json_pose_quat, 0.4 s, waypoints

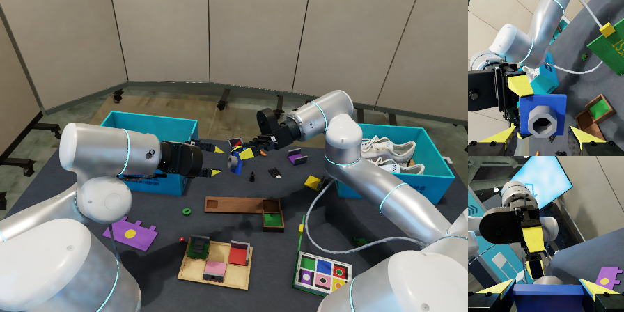R 702 13 309, -54 83 -14, 75 39 -54, 60. L 664 68 318, 45 -79 -42, -62 7 -78, 48. Camera 15 -3 911, 75 3 -66, 7 -100 4
{"right": {"position": [0.702, 0.013, 0.309], "rotation": [0.641, -0.537, -0.532, -0.136], "gripper": 0.060}, "left": {"position": [0.664, 0.068, 0.318], "rotation": [0.003, 0.419, -0.731, 0.538], "gripper": 0.048}}

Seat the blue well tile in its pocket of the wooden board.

{"right": {"rotation": [0.642, -0.536, -0.531, -0.136], "gripper": 0.049}, "left": {"position": [0.681, 0.038, 0.301], "rotation": [0.005, 0.420, -0.732, 0.537], "gripper": 0.049}}
